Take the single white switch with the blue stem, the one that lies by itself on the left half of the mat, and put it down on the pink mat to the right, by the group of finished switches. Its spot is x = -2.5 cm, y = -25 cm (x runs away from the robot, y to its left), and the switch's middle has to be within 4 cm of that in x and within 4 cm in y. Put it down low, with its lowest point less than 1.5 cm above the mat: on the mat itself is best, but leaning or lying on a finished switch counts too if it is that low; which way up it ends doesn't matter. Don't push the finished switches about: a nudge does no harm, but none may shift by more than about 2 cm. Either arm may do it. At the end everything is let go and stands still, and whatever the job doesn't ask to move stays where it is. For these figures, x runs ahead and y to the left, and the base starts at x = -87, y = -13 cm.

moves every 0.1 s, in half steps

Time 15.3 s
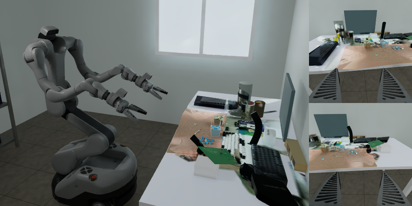C520 R485670642585543471467502406119e341648703 L521670747585543469465501406119e378649812 E500527

B505498501 E500499
B509495500
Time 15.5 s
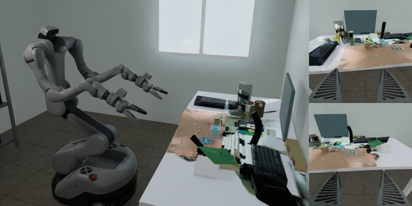C520 R485670642585543471467502406119e341648703 L521670747585543469465501406119e378649812 E500527

B513493500
B517491500
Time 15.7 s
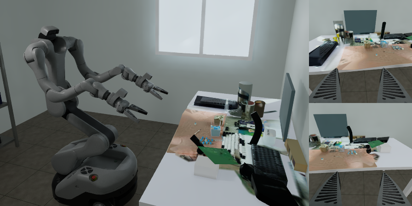C520 R486670641585543471467502406119e342648702 L522670746585543469465501406119e379649811 E500527

B518490500
B519489500
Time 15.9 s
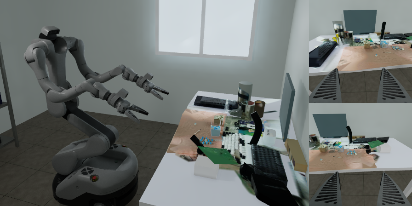C520 R488670639585543471467502406119e344648701 L524671745585543469465501406119e380649810 E500527

B519489500
B519489500
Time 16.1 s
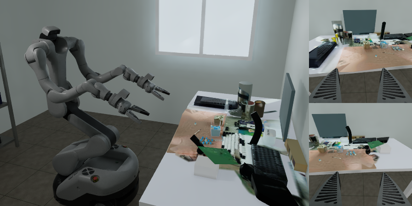C520 R490670637585543471467502406119e345648699 L526671743585543469465501406119e382649808 E500527

B519489500
B519489500
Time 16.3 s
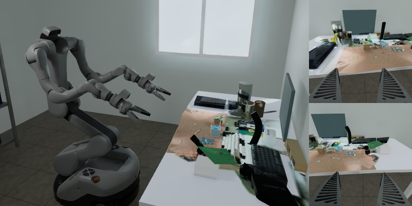C520 R491670636585543471467502406119e347648698 L527671742585543469465501406119e383649806 E500527

B519488500
B519488500
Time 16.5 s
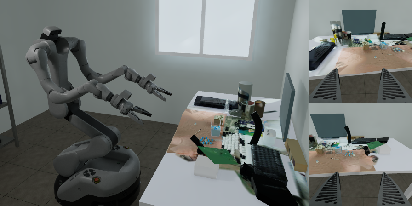C520 R493670634585543471467502406119e349648695 L529671740585543469465501406119e386649804 E500527

B519488500
B519489500
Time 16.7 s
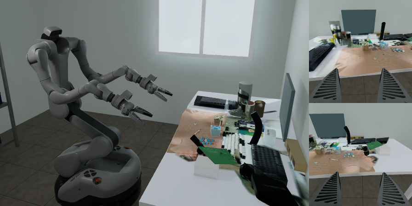C520 R495670632585543471467502406119e350648693 L531671738585543469465501406119e387649802 E500527

B519489500
B519489500
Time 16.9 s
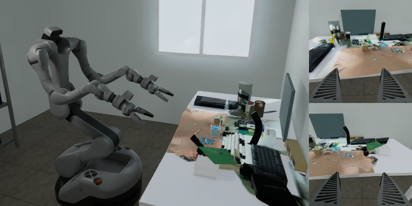C520 R496670630585543471467502406119e352648692 L532671736585543469465501406119e389649800 E500527

B519489500
B519489500
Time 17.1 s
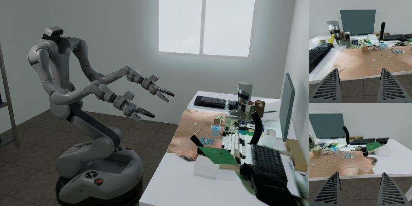C520 R498670628585543471467502406119e354648690 L534671734585543469465501406119e391649799 E500527

B519489500
B519489500
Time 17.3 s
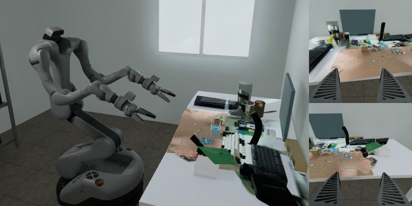C520 R499670627585543471467502406119e355648689 L535671733585543469465501406119e392649797 E500527

B519489500
B519489500
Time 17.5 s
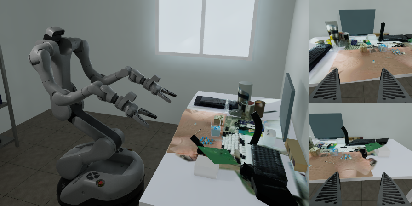C520 R502670625585543471467502406119e357648686 L537671730585543469465501406119e394649795 E500527

B519489500
B519489500
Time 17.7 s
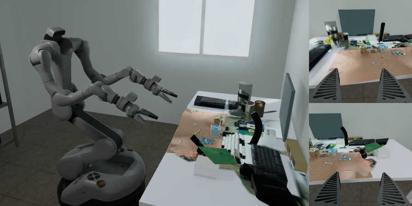C520 R503670623585543471467502406119e359648685 L539671729585543469465501406119e396649793 E500527

B520489500
B520489500
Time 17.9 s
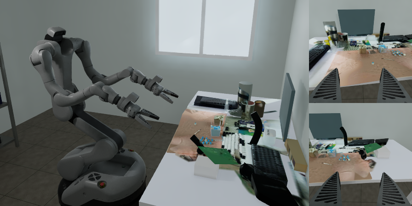C520 R505670621585543471467502406119e361648683 L541671727585543469465501406119e397649792 E500527

B520488500
B519488500
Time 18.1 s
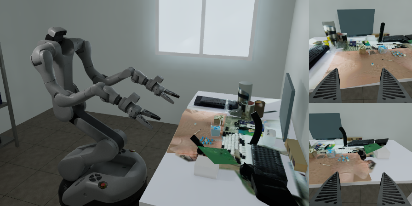C520 R506670620585543471467502406119e362648681 L542671726585543469465501406119e399649790 E500527

B519488500
B519489500
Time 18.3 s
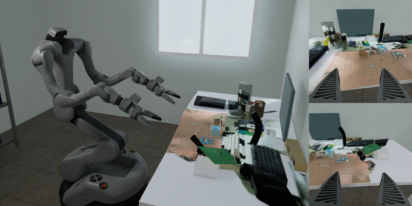C520 R508670617585543471467502406119e364648679 L544671723585543469465501406119e401649788 E500527

B519489500
B519489500
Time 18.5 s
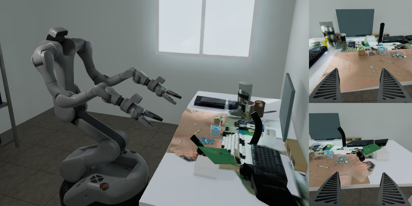C520 R510670616585543471467502406119e366648677 L546671721585543469465501406119e403649786 E500527

B519489500
B519489500
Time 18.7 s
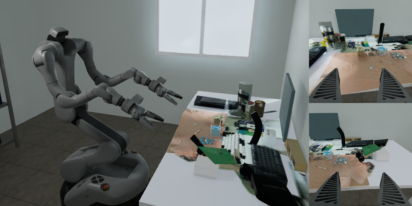C520 R512670614585543471467502406119e368648675 L548671720585543469465501406119e404649784 E500527

B519489500
B519489500
